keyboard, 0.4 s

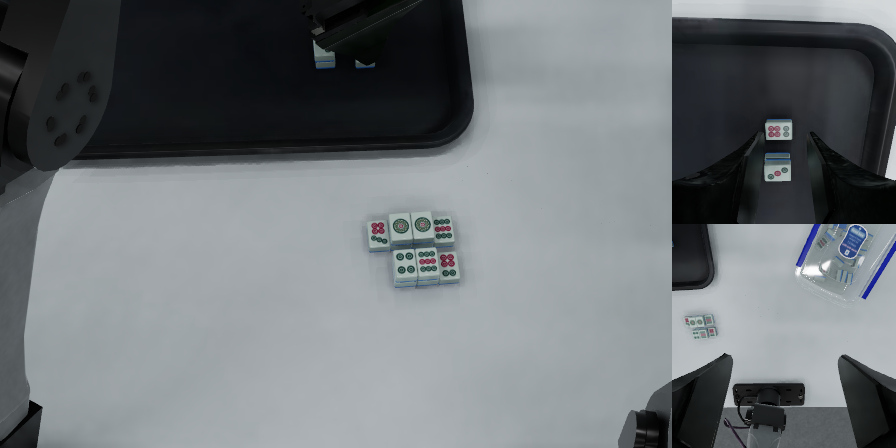R 274 404 386, 0 87 49, 100 0 -1, 87. L 36 671 500, 56 83 4, 8 -1 -100, 34. Camera 717, 1 90 43, 100 -1 0

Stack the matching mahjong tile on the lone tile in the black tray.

L> d18 r10 s45 j2
